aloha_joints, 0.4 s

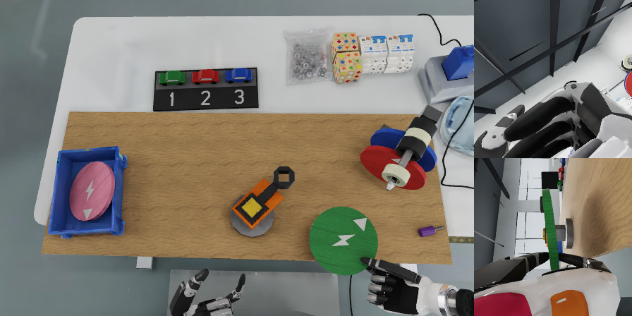R joints 16 -50 23 84 31 1 -32, 269 -182 75, 50 87 -2, -2 -1 -100, 9, tips -24 127 187, -25 161 192, -32 130 140, -50 131 138, -69 135 136. L joints 1 34 -18 -91 -57 -34 34, 208 74 216, 80 -32 50, 3 -82 -57, 64, tips 26 107 192, 27 186 198, 33 132 139, 50 134 137, 68 137 135. Camera 174 23 875, 34 7 -94, 9 -100 -4
[0.025, 0.594, -0.312, -1.585, -0.990, -0.590, 0.589, 0.63, 0.026, 0.107, 0.192, 0.027, 0.186, 0.198, 0.033, 0.132, 0.139, 0.050, 0.134, 0.137, 0.068, 0.137, 0.135, 0.283, -0.866, 0.404, 1.474, 0.548, 0.019, -0.559, 0.09, -0.024, 0.127, 0.187, -0.025, 0.161, 0.192, -0.032, 0.130, 0.140, -0.050, 0.131, 0.138, -0.069, 0.135, 0.136]

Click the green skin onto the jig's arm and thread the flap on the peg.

[0.025, 0.594, -0.312, -1.585, -0.990, -0.590, 0.589, 0.69, 0.026, 0.108, 0.192, 0.027, 0.185, 0.198, 0.033, 0.132, 0.139, 0.050, 0.134, 0.137, 0.068, 0.137, 0.135, 0.500, -0.753, 0.371, 1.723, 0.652, -0.358, -0.435, 0.00, -0.024, 0.127, 0.187, -0.025, 0.160, 0.192, -0.032, 0.130, 0.140, -0.050, 0.131, 0.138, -0.069, 0.135, 0.136]
